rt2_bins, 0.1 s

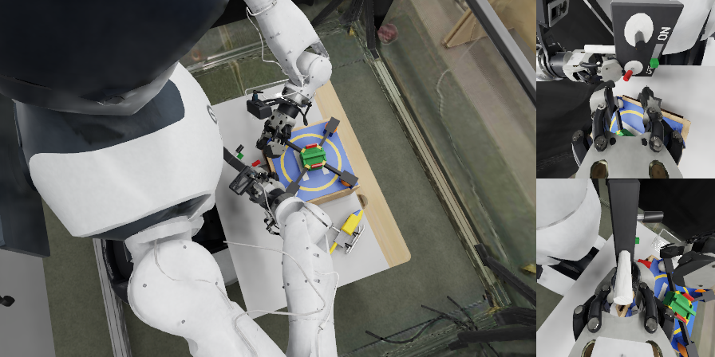R 176 -27 268, -30 79 -54, 85 47 23, 25. L 235 30 284, -71 -57 -42, -31 79 -54, 44. Camera 145 -257 1072, 8 25 -96, 95 -32 0

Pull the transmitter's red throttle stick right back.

0 128 128 128 128 128 128 255 128 128 128 128 128 128 161
